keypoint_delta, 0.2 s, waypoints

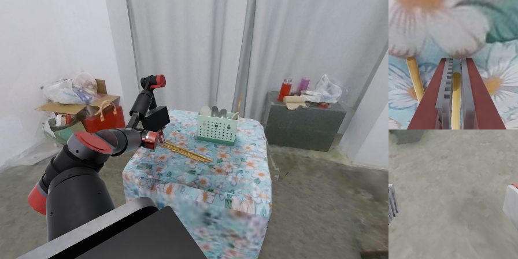R 678 715 -38, 57 69 44, 59 3 -81, 70. L -159 533 783, 19 98 -9, 53 -2 85, 5. Base. Head 53 31. Camera 551, 1 51 86, 100 -1 0

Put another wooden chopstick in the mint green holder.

R500500500500500500500500500 L501493499498501496503500504 B500500500 E499500
